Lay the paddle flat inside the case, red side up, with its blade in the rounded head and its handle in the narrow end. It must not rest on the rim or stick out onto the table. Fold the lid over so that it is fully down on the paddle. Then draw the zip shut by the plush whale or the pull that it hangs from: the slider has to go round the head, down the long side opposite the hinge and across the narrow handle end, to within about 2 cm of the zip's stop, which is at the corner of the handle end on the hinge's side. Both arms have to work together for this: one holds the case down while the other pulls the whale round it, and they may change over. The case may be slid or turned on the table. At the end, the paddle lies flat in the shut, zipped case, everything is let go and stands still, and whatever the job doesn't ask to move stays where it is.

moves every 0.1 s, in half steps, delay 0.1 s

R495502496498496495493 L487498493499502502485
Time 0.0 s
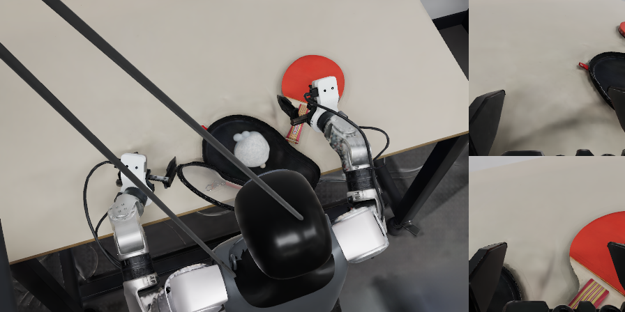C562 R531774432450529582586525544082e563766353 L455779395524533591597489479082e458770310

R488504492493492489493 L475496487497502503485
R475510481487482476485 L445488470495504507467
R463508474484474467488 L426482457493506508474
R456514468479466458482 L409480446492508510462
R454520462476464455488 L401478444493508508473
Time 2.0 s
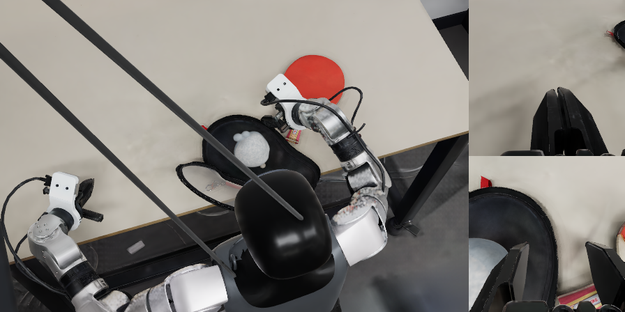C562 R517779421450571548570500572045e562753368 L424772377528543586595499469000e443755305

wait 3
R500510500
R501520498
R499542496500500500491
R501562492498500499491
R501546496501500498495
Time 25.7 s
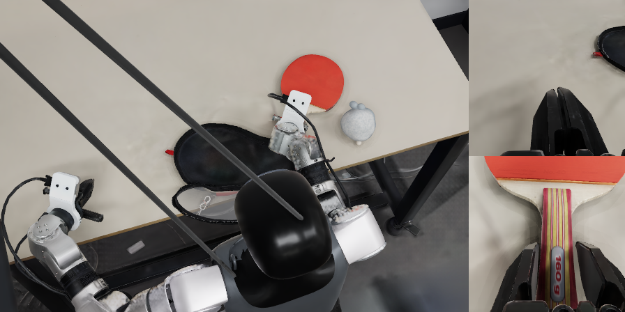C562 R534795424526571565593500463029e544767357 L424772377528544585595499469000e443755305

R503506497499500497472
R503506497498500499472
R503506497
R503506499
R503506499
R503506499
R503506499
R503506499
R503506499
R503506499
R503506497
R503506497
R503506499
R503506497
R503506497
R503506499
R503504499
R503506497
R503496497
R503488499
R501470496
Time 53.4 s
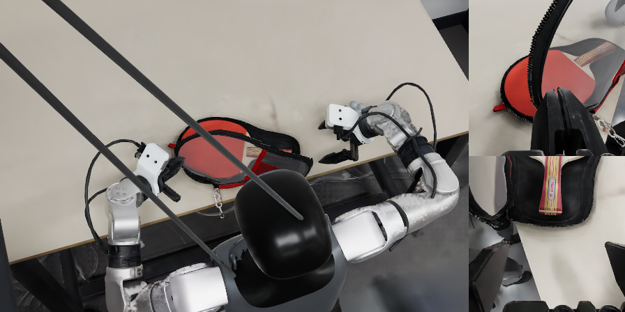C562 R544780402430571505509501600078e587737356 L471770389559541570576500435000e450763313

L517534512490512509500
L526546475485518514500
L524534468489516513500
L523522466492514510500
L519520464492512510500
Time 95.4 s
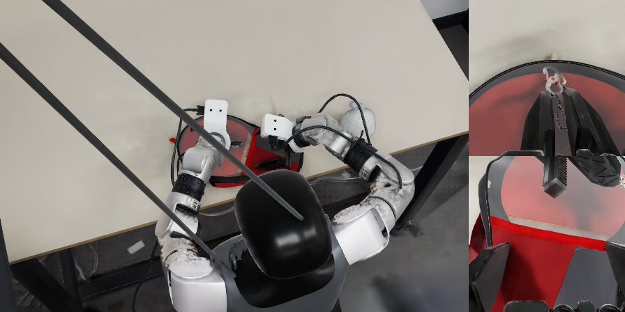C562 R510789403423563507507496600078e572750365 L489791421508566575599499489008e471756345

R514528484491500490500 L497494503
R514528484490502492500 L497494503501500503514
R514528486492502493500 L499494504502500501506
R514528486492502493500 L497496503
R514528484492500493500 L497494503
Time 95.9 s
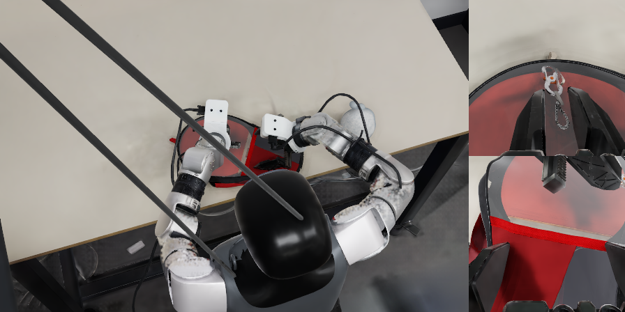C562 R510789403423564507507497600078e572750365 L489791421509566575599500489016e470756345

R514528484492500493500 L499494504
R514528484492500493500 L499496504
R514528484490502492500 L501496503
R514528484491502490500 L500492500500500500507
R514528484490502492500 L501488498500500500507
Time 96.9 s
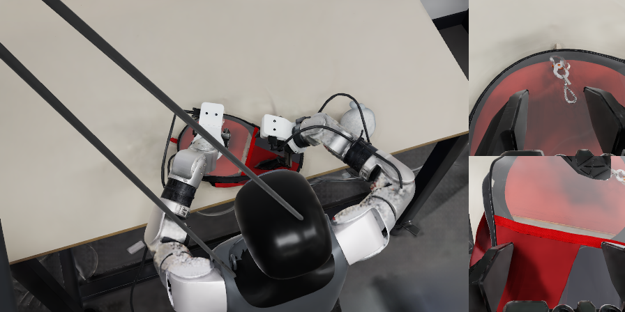C562 R510789402425566506507499600067e572749365 L486787414512567573598503481052e464757341

R483450513498524499493 L539502418496562494518
R466460524501540503492 L531518443498544495508
R462476529499552502494 L523526466502526494500
R455488531497558501492 L512528483504512495500
R462490535498562499495 L498524489503504497500
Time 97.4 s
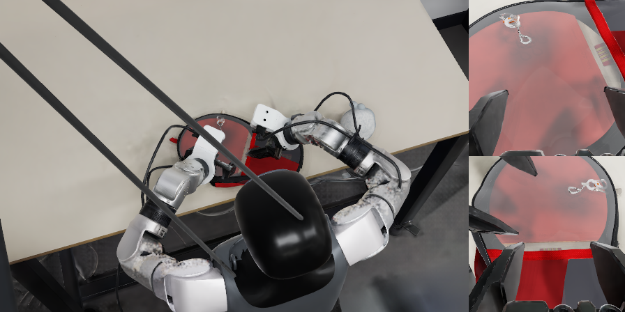C562 R506783405431568523533501594052e568750367 L489791401536568564587500451077e454757333

R462492535499562497493 L495526485
R469492540501564496495 L491528482
R469492540501564496492 L493526483493500502500
R468496537499564497494 L493526483492500504500
R473496539499562496493 L493526483490498503500
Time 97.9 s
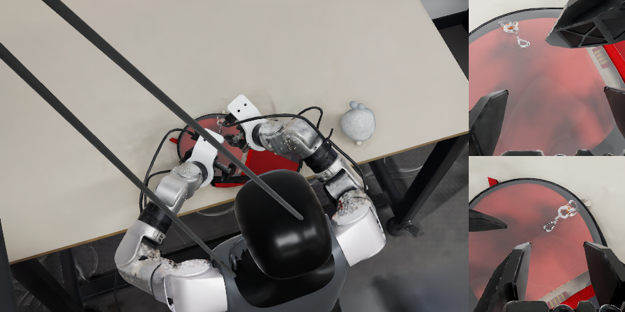C562 R495782412450569551573502569041e550758366 L490791401538564567586501449077e453758331

R476498538501560496495 L493526485490498503500
R484498533504548495500 L493526485489498502500
R488496523503534497500 L493526483489498502500
R495494515505518498500 L493526483489498502500
R492492506504506499500 L493526483489498502500
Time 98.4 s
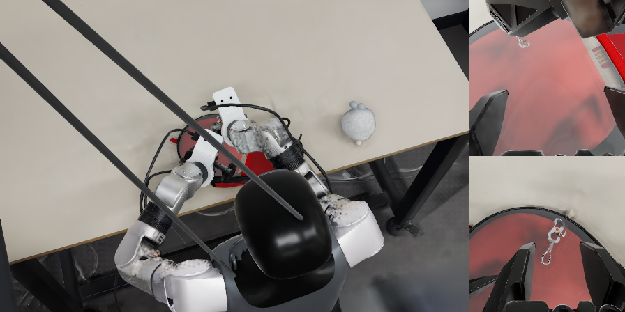C562 R491783418473571565592500538035e534759364 L490791401538564567586502450077e453758331

R487490500 L493526483489500502500
R489490500 L493526483489500502500
R487488500 L493526483489498502500
R485488499 L493526485489498502500
R490492499 L493526485489498502500
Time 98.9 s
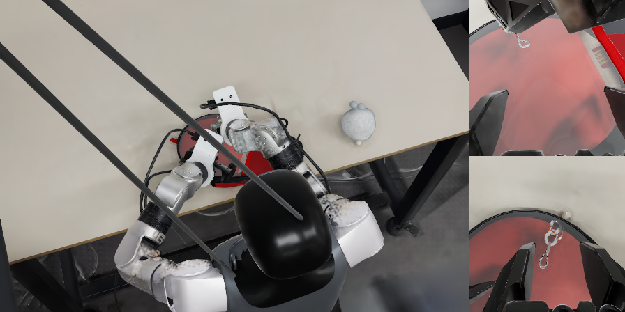C562 R492783419475571566593499536035e533758363 L490791401538564567586502450077e453758331

R492494499 L493526483489498502500
R492496497 L493526483489498502500
R492496497 L493526483489500502500
R492496497 L493526483489500502500
R492498497 L493526483489498502500
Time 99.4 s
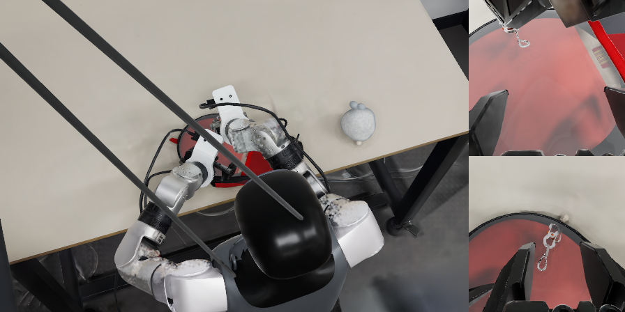C562 R492782419476570567593498536035e533758364 L489791401538564567586502449077e453758331

R494498498 L493526485489498502500
R494498498 L493526485489498502500
R494498498 L495526483489498502500
R496498499 L495526483489498502500
R497500497 L495526483489498502500
R497500497 L495526483489498502500
L495526483489498502500
L495526483489498502500
L495526483489498502500
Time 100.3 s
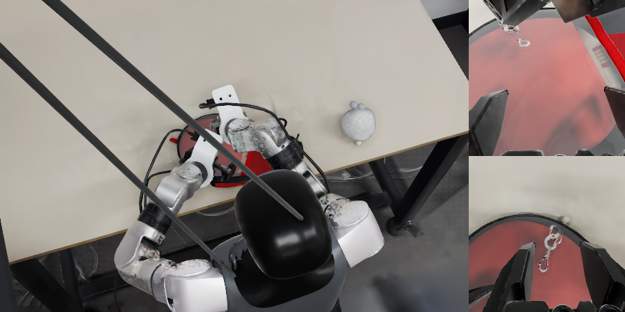C562 R491782419476570567593498536035e533758364 L489791401538564567586502449077e453758331

L495526483489498502500
L495526483489498502500
R497508503497502501500 L495526483489500500500
R495514507497504501500 L495526483489500500500
R494526511498508499495 L495526483489498502500
R500534513499510497495 L495524485489498502500
R499536510499508497500 L497524484489498502500
R501530504 L497526484489500502500
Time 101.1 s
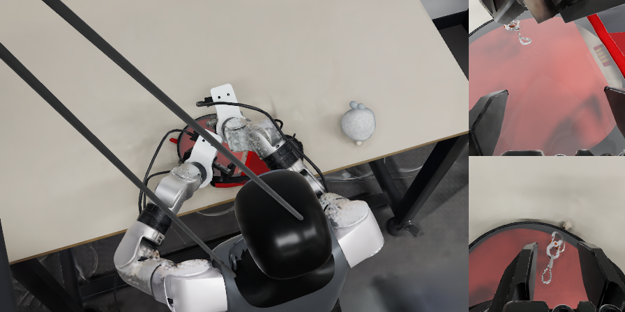C562 R490784422477569569595500532031e532758364 L489791401538564567586501450077e453758331

R500528500 L499524485489500500500
R501528498 L499524485489500500500
R503530497497502497500 L498524487491498501500
R503530497496502494500 L498522487490498503500
R504528495496502494500 L498522487490498503500
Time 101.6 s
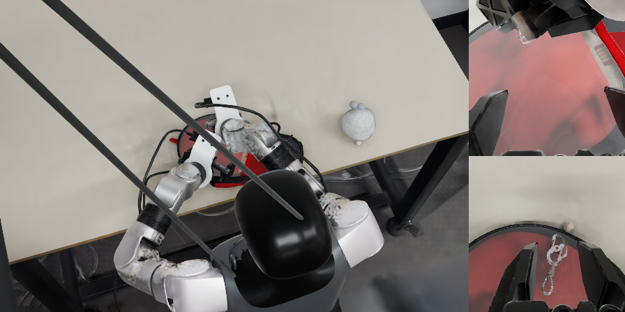C562 R489787423478568570595501530031e531757364 L489791401538564567586501450077e453758330

R505528493496500494500 L496522486490500503500
R503522492497500497481 L498522487490500503500
R503518492497500497481 L499522485491500501500
R504514495497500497478 L499524485490500503500
R504512495499500497486 L501524485491500501500
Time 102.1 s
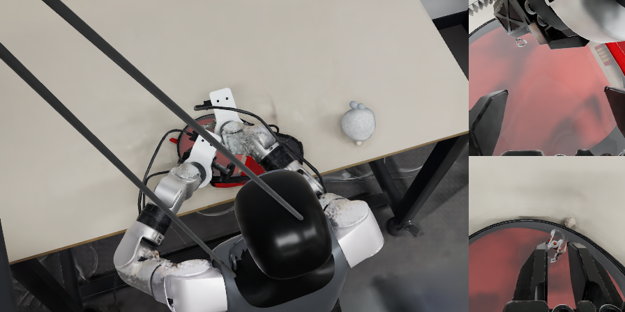C562 R489789423479569569596500530014e531758363 L489791401538564567586501450077e453758330

R504512495499500497488 L498524487489500502500
R506512496497500497489 L499524485489500502500
R506512496497500497489 L501524485489500502500
R506512496 L501524485491500501500
R506512496 L499524485490498503500
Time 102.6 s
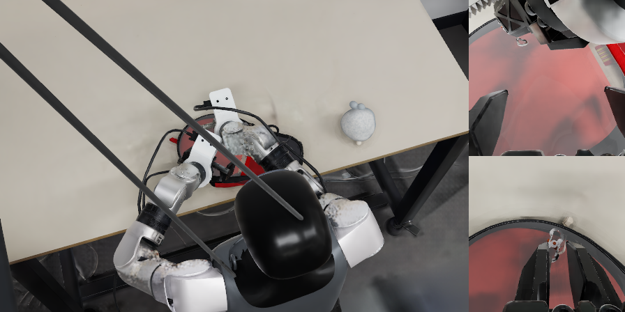C562 R489789423478569569595500530012e531758363 L488791401538564567586501450077e453758330

R506512496 L499522485490498503500
R506512496 L499524485489500502500
R506510496 L501524485489500500500
R506510496 L501524485489500500500
R506510496 L501524485489500500500
R506510496 L501524485489500500500
R506510496 L501524485489500500500
R506510496 L501524485489500500500
R506508496 L501524485491500501500
R503508497 L499524485491500501500
R503508497 L501522485490500503500
R503506497 L501524485489500502500
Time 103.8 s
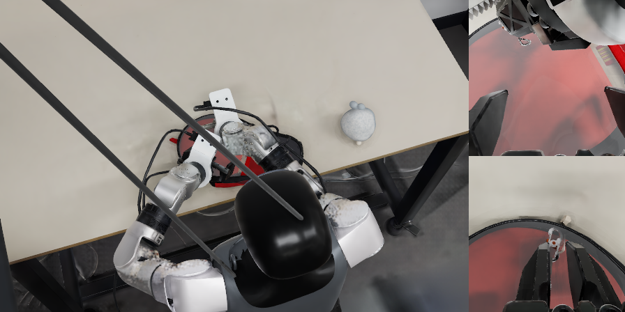C562 R489790423478569569595500530012e531757364 L488791401538564567587501450077e453758330

R503506497 L501524485489500500500
R503506499 L501524485489500500500
R503506499 L501522485489500500500
R503506499 L499522485490500503500
R503506499 L499524485490500503500
R503506499 L502522484489500500500
R503506499 L501522485489500500500
R503506499 L501522485489500500500
R503506499 L501522485491500501500
R503506499 L502524484491500501500
R503506499 L502524484489500500500
R506502500491498495490 L502524484489500500500
R508500503484498492490 L500526483489500500500
R513498505472494490490 L500526481489500500500
R518492509464492489491 L500526481489500500500
R527494507464488489491 L500528481489500502500
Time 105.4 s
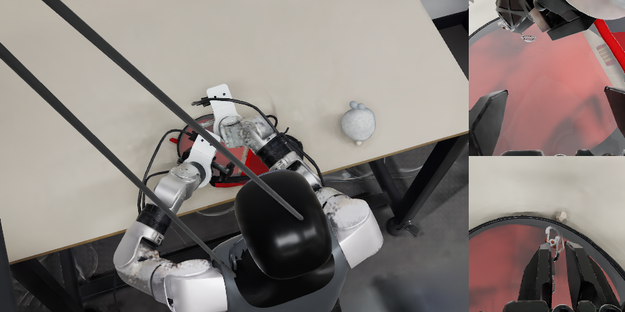C562 R490789423480577561594497534010e530752367 L488791401538564567587501450077e453758330

R540496508465488490492 L500528481489500502500
R547500500473482493493 L498528480489500502500
R560500498482480491493 L498528482489500502500
R560500492487476493494 L498528482489500500500
R560500487490476492494 L498528482489500500500
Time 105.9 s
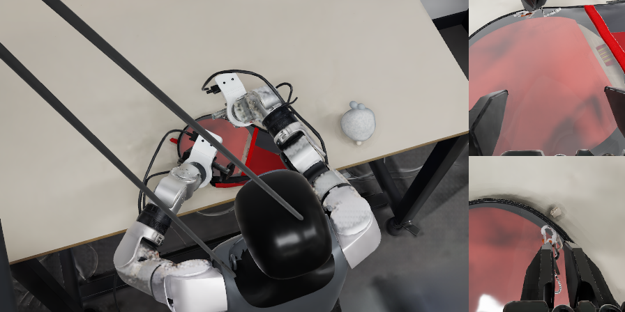C562 R497788424478588541588500547008e531740374 L488791401537564567587502450077e453758330

R557500482494476494494 L498528482489500500500
R557502478496476494494 L498528482489500502500
R559500476498476495494 L498528482489500502500
R554500473499474497494 L498528482489498502500
R555500475499476497494 L498528482489498502500
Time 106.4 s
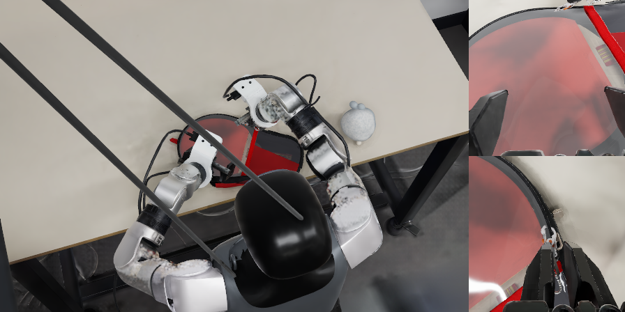C562 R508788420473590534578499563008e543744376 L489791401538563568587502450077e453758330

R542500477498478499494 L498526482489500502500
R535500480498484499494 L498528482487500500500
R531500485498488499494 L498528480487500500500
R527500488498492499494e540484499 L496528482487500500500
R525500490497492501494e537482498 L498528482489500502500
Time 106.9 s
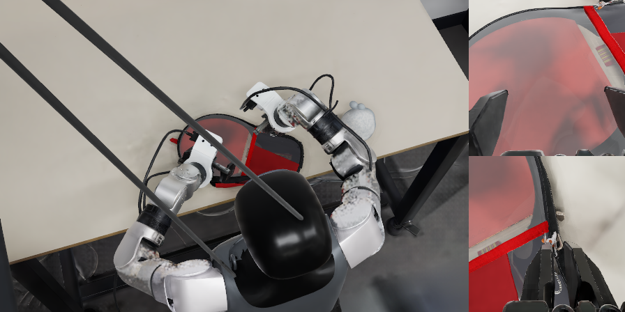C562 R516788416469590530567498574008e554745375 L489791401538563568587502450077e453758330

R522500491497494501494 L496528482489498502500
R520500492497496501494 L496528482489498502500
R522500493497496501494 L498526482487500502500
R524500493497496501494 L498528482487500502500
R519500494 L496528482487500502500
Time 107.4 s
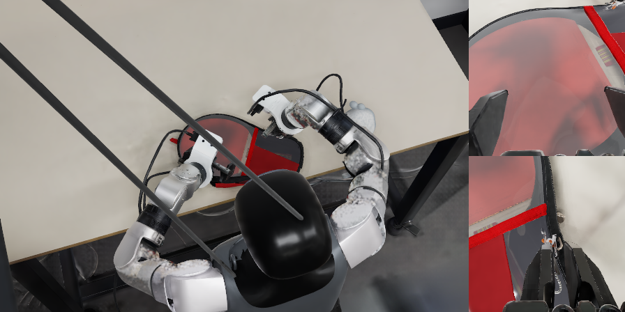C562 R519788415468590528563498578008e559742375 L489791401538563568587502450077e453758330

R516500497 L496528482489498500500
R511500500 L498528482489498500500
R511500500 L496528482489500500500
R511500500 L496528482487500502500
R511500500 L498528482487500502500
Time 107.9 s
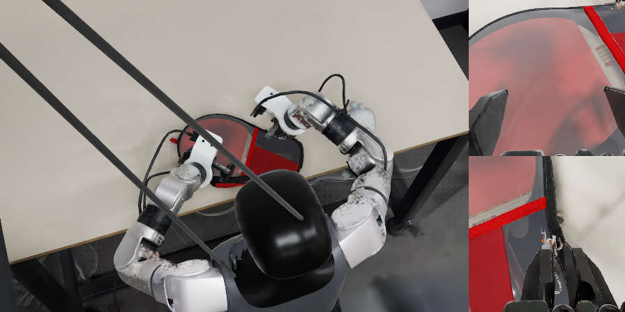C562 R520788414467590528561498579008e561742374 L489791401538563568587502450077e453758330

R511500500 L496528482487498502500
R511500500 L496528482489498502500
R508500501 L496528482489498502500
R508500501 L498528480487500502500
R508500501 L498528480487500500500
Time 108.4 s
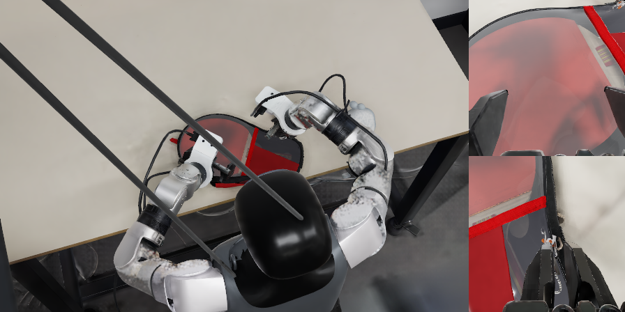C562 R520788414467590527561498579008e561742374 L489791401538563568587502450077e453758330

R508500501 L497528480487500500500
R508500501 L496528482487500500500
R506500502 L496528482487500502500
R504500501 L496528482487498502500
R504500501 L496528482487498502500
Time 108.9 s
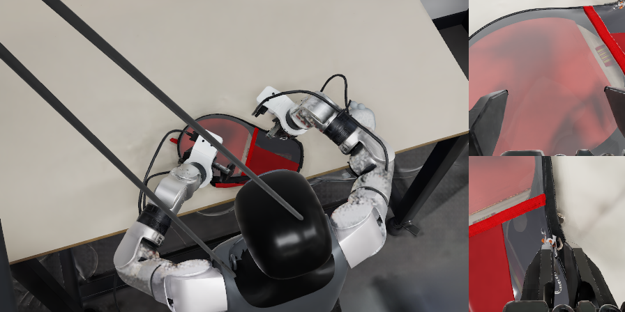C562 R521788414467590527562500579008e562742374 L489791401538563568586502450077e453758330

R503500503e504490501 L496528482489498502500
Re504490501 L498528480487500502500
L498528480487500502500
L498528480487500500500
L496528482487500500500
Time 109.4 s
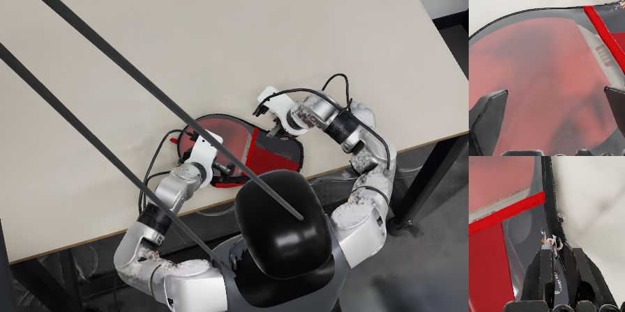C562 R521788414467591526562500578008e562741374 L489791401538563568587502450077e453758330

L496528482487500500500
L499518485487500502500
L501508490489498502500
L519494494489502502500
L535478502490506499500
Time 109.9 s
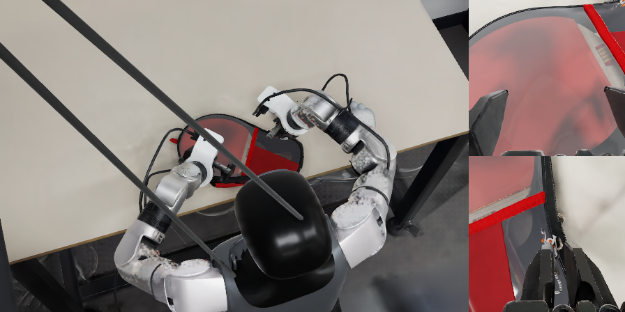C562 R521788414467591526562500578008e562741374 L489791401536565566586503450077e453758332

L561478500492512497500
L575476503498516495500
L575478503499516496500
L574488501499516497500
L568496499499516497500
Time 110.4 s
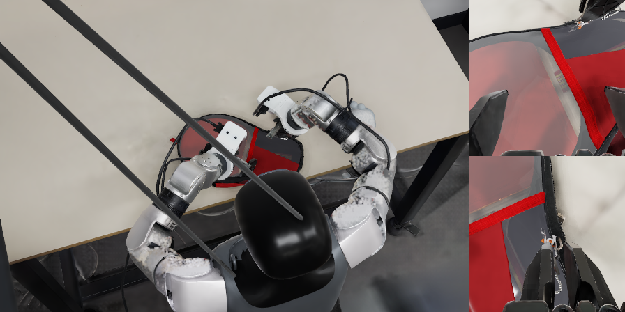C562 R521788414467591526562500578008e562741374 L502787401543568559580502441077e459757338

L559498500499514497500
L538496501501510498500
L525506502501506498500
L516514502
L514514503
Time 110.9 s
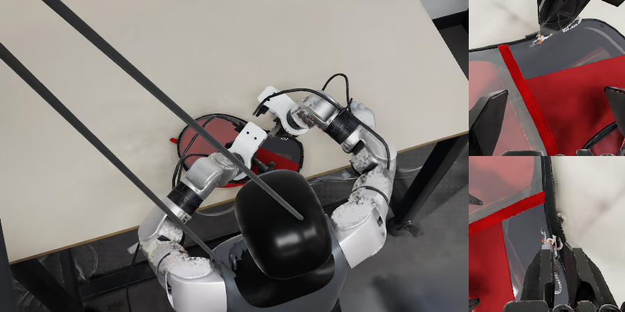C562 R521788414467591526562500578008e562741374 L512789400547570554575500434077e463756342

L508512501
L503514497
L498518493
L495522490
L495520490
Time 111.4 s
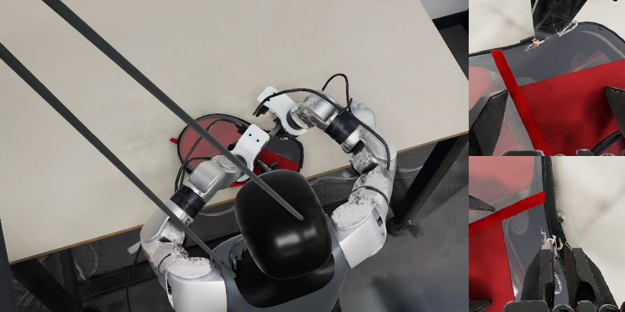C562 R521788414467591526562500578008e562741374 L514790401550566556575501433077e464758341

L494524487
L490526486493500502500
L492524487493502502500
L492524487492500504500
L490524486492500504500
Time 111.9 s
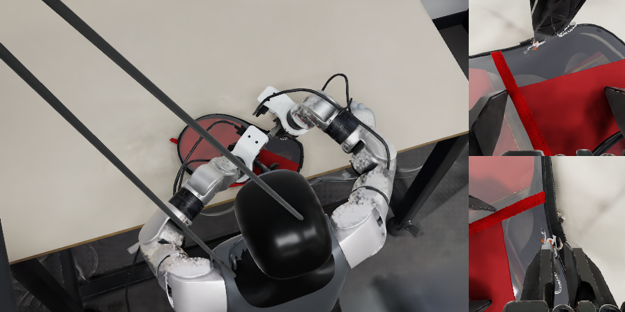C562 R521788414467591526562500578008e562741374 L514790401551564557574501433077e463758340

L490524486492498504500
L490524486490498505500
L490524486490498505500
L490526486490500505500
L492524487490500505500
L492526487490498505500
L489524488490498505500
L489524488490498505500
L492524487490500505500
L492524487490498505500
L490526486490498505500
R499498502 L490526486490498505500
R507498498 L490526486490500505500
R517500495 L488528485490500505500
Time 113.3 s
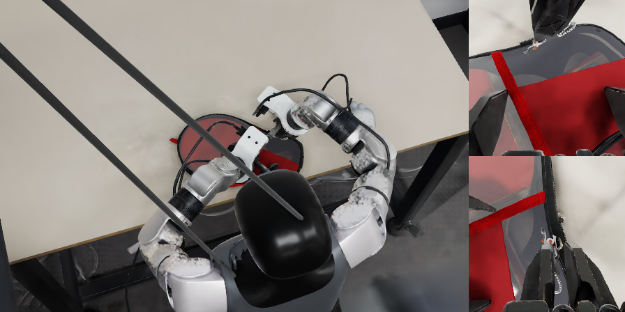C562 R521788414467591526562500578008e563741374 L514790401551564558574501433077e463758340

R531500492 L488528485490498505500
R539500491 L488526485490498505500
R546498489 L488528485490498505500
R549498492503498499493 L488528485490498505500
R548498489503496499494 L488528485490498505500
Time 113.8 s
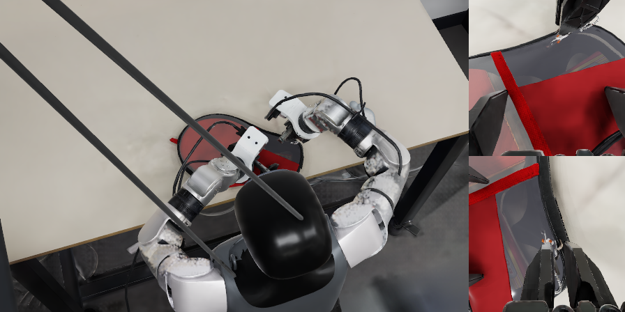C562 R528788411465590525562502579008e569740371 L514790401552563558574501433077e463758340

R546498489503494497494 L488528485490498505500
R542498483505492498493 L488528485490498505500
R534498476504490499494 L488528485490498505500
R527498467503490499494 L488526485490498505500
R515498459502490501494 L488526485490498505500
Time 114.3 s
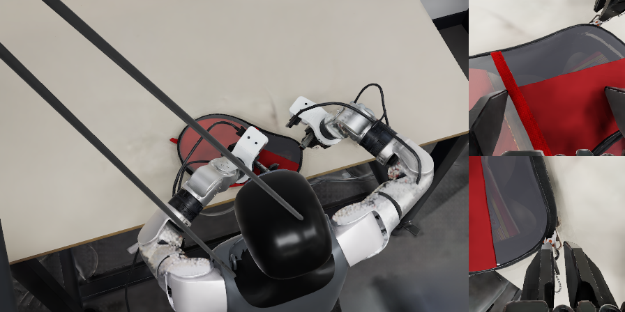C562 R538788407466591525559500581008e578738366 L514790401552563558574501433077e463758340

R502498452501490503493 L488528485490498505500
R495498447499490504494 L490528486490498505500
R483496447498486506494 L489526488490498505500
R476496443498486506494 L489524488490498505500
R469496443497486508494 L489524488490498505500
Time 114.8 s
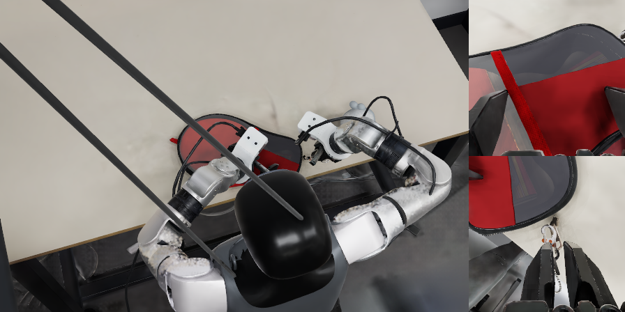C562 R542788398468591525555497583008e584736360 L514790401552563558574501433077e463759340

R467496444497486508494 L489524488490498505500
R462498444497486509494 L489524488490498505500
R459498447499486510494 L489524488490498505500
R452496451497486509494e499504502 L489524488490498505500
R448496456497488509494e494508506 L489524488490500505500
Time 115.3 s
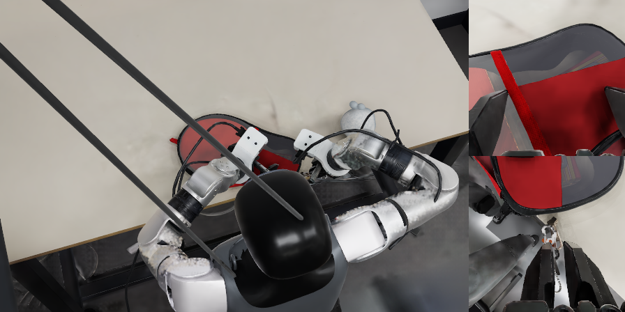C562 R540788388468592523550496587008e586735357 L514790401552563558574501433077e463759340

R454496469499490510494 L489524488490500505500
R455496478500492513494 L491524488490498505500
R461496490503496510494 L491524488492498506500
R473496499505498504494 L489524488492498506500
R478496501 L491524488490498505500
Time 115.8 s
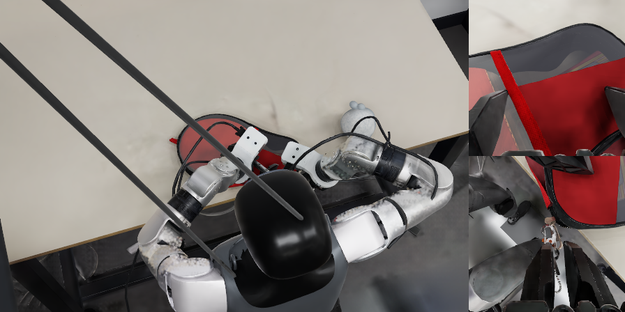C562 R533788381463591517544501590008e584737359 L513790401552563558574501433077e463758340

R478496501 L491524488490498505500
R475496500502498505494 L491524488490498505500
R469496498502498507494 L491522488492500506500
R471496498501498509494 L492522487492500506500
R473496499500500511494 L492522487492500506500
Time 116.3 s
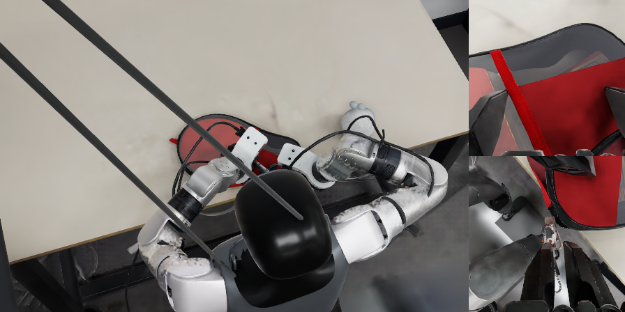C562 R532788381467593519543497590008e583738360 L513790401552563558574501433077e463758340

R472496501500500513494 L491524488492498506500
R473496499500500513494 L491524488490498505500
R473494499500500513494 L491524488490498505500
R473494499500500513494 L492524487490500505500
R472494501500500513494 L492522487490500505500
R472494501500500513494 L492522487492500506500
R475494500500500513494 L491524488492498506500
R473494499500500513494 L491524488490498505500
R472494501500500513494 L491524488490498505500
R472494501500500513494 L492524487490498503500
R474494501500500513494 L494522487490500503500
R473494499502498513494 L492522487490500503500
R473494499502498513494 L491524488490498505500
R472494501502500513494 L494522487492498506500
R473494499500500513494 L491524488492498506500
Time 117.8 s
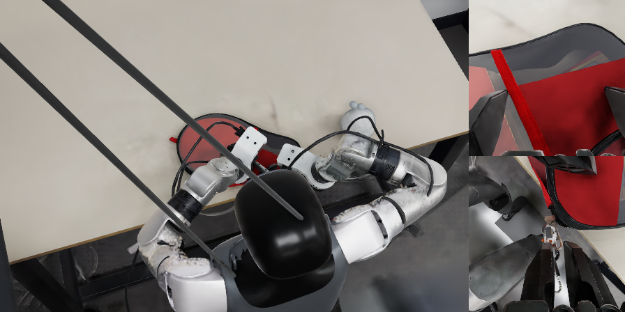C562 R532788381467593518543497590008e583739360 L513790401551563558574501433077e463758340

R474494501500500511494 L494524487490500505500
R474494501500500511494 L494524487490500503500
R474494501500500511494 L494524487490500503500
R475494500500500513494 L494522487492500504500
R475494500500498513494 L494522487492498506500
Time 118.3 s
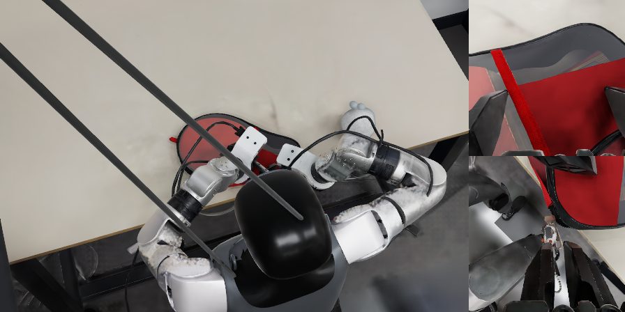C562 R532788381467593519543497590008e582739361 L513790401552564558574501433077e463758340

R474492501500498513494 L493524489492498506500
R472494501500500513494 L494524487490498505500
R473494499500500513494 L494524487490500503500
R474492501502500511494 L494522487490500503500
R477494500502500511494 L494522487490500503500
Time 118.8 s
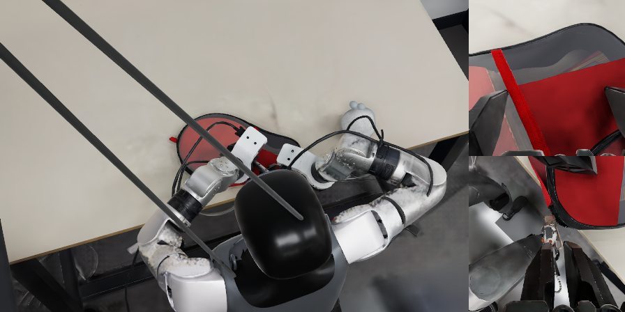C562 R532789381467593518543498590008e583739360 L513790401551564558574501433077e463758340

R478494501500502511494 L494522487492498506500
R483496500500502511494 L494522487492500504500
R489498500499504508494 L494524487490498505500
R491498501499504508516 L494524487490500503500
R495498502500504506516 L491524488490498505500
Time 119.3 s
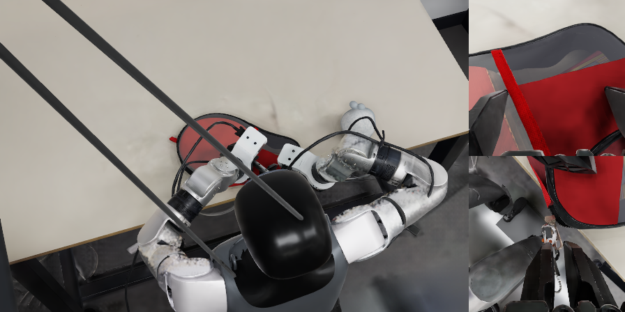C562 R532789381467592518545499589009e583739360 L513790401551563558574501433077e463758340

R494488504502504507525 L496522488490500505500
R493474514506502506516 L494522487490498505500
R498452516509504510508 L497506490490498503500
R504434518511504512500 L500490494490498503500
R520420533515508522500 L497470497492498504500
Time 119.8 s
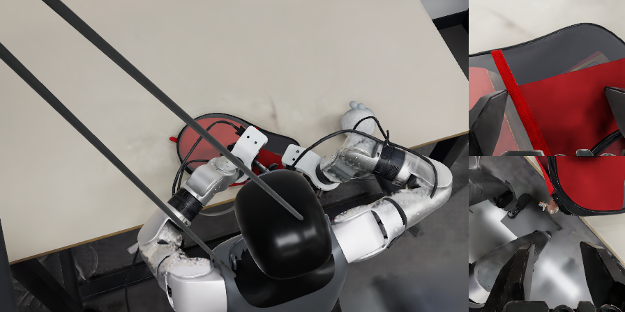C562 R535787379467593516547501588036e585736357 L513790401550565557574502433077e463758340

R530414547521510531500 L496446501494498500500
R533416569530512534500 L480438497499494496500
R522412582538506537500e522472438 L469434498505490491500
R509414588540504536500e518518455 L466446494507492492500
R511424578538504524500 L460454488507490492500
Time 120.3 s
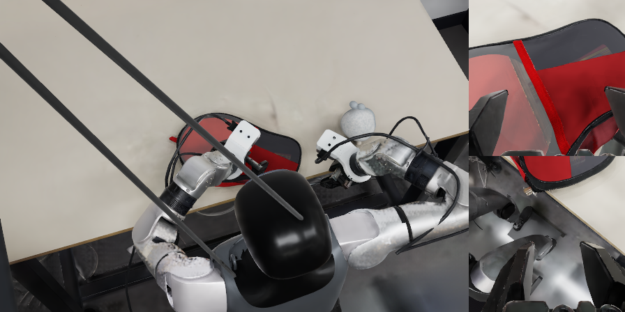C562 R547777383455587523557508582036e592723344 L506784399544570556577502436077e460755340

R512444557529502514500 L445458483507488492500
R514462539520502509500 L438458478508488490500
R508470531516500508500 L465462490508494490500
R500476525513500505500 L463464491508492490500
R495478521512498502500 L453462488508490490500
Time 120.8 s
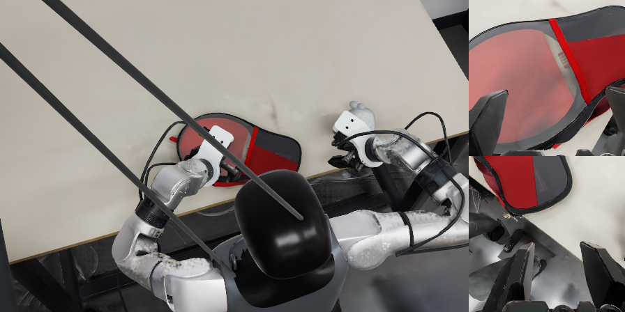C562 R550771390449579533559504581036e594727340 L493780394539569560583502444077e452755333

R494482517512498502500 L436462482509486493500
R493482514512498502500 L465464492509492493500
R493482514512498502500 L465464492510494491500
R495486513508498501500 L452464487508492490500
R495490507 L436462484510488491500
